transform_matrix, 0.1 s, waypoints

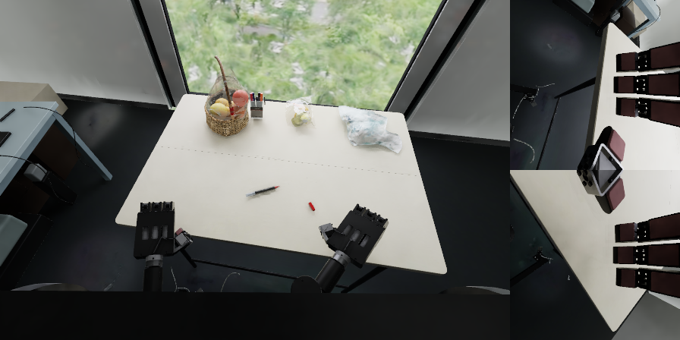R 444 -314 50, 90 9 -44, 6 -99 -9, 35, tips -24 92 160, -34 126 155, -39 147 131, -36 167 106. L 458 304 51, 66 -59 -46, -63 -77 9, 35, tips -22 -99 156, -32 -133 151, -40 -154 127, -38 -171 100. Base. Camera 113 3 863, 59 2 -81, 1 -100 -1
right matrix: 0.441 0.058 0.896 0.444 -0.054 -0.994 0.091 -0.314 0.896 -0.088 -0.435 0.050; gripper: 0.035; thumb: -0.024 0.092 0.160; index: -0.034 0.126 0.155; middle: -0.039 0.147 0.131; ring: -0.036 0.167 0.106
left matrix: 0.406 -0.632 0.660 0.458 -0.234 -0.770 -0.594 0.304 0.883 0.087 -0.461 0.051; gripper: 0.035; thumb: -0.022 -0.099 0.156; index: -0.032 -0.133 0.151; middle: -0.040 -0.154 0.127; ring: -0.038 -0.171 0.100
base: 0.000 0.000 0.000

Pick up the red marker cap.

right matrix: 0.439 0.055 0.897 0.444 -0.056 -0.994 0.089 -0.314 0.897 -0.089 -0.434 0.050; gripper: 0.034; thumb: -0.025 0.092 0.160
left matrix: 0.403 -0.632 0.662 0.457 -0.233 -0.770 -0.594 0.302 0.885 0.085 -0.457 0.051; thumb: -0.022 -0.099 0.157; ring: -0.038 -0.172 0.100
base: 0.014 0.006 0.017
